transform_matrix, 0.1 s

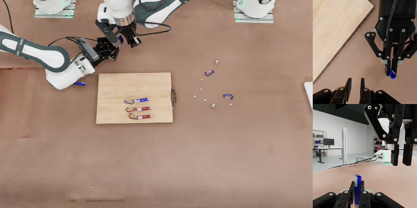R 255 -146 88, -64 77 0, 77 64 0, 13. L 306 -87 143, -3 4 -100, -77 -63 0, 20. Camera 872 23 1030, -32 0 -95, -1 100 0
right matrix: 0.004 0.770 -0.638 0.255 0.001 0.638 0.770 -0.146 1.000 -0.004 0.002 0.088; gripper: 0.013
left matrix: 0.631 -0.775 -0.029 0.306 -0.774 -0.632 0.042 -0.087 -0.051 -0.005 -0.999 0.143; gripper: 0.020

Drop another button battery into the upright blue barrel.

right matrix: 0.005 0.770 -0.638 0.255 0.001 0.638 0.770 -0.146 1.000 -0.004 0.002 0.088; gripper: 0.000
left matrix: 0.639 -0.769 -0.026 0.307 -0.768 -0.640 0.037 -0.033 -0.045 -0.004 -0.999 0.140
